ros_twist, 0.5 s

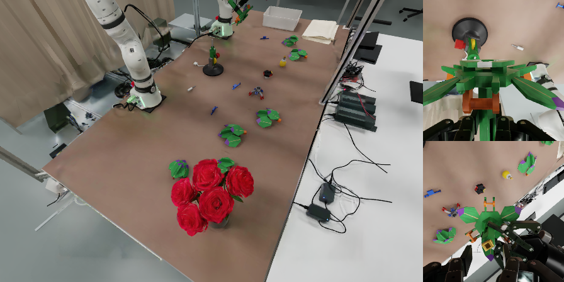R 257 -2 488, 75 13 -65, 32 79 53, 46. L 330 10 424, -57 -38 -73, 34 -92 21, 23. Camera 859 -1159 866, -32 51 -80, 86 50 -3

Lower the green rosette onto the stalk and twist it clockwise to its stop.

right_twist: {linear: {x: 0.038, y: 0.002, z: -0.034}, angular: {x: 0.00, y: 0.01, z: 0.00}}
right_gripper: {position: 0.046}
left_twist: {linear: {x: 0.000, y: 0.000, z: 0.000}, angular: {x: 0.00, y: 0.00, z: 0.00}}
left_gripper: {position: 0.000}
